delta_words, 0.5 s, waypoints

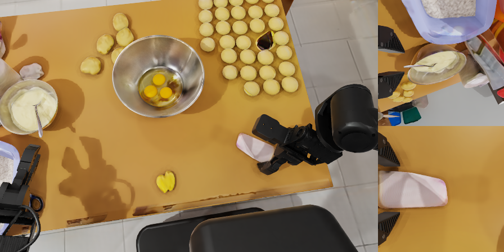R 231 856 194, -20 98 9, 43 0 90, 77. L -412 760 174, -6 48 87, 34 -82 47, 32. Camera 862, 0 95 31, 100 0 0

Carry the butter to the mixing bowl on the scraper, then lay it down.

R away 1 tipright 1 close 1 L right 1 down 1 tipaway 0
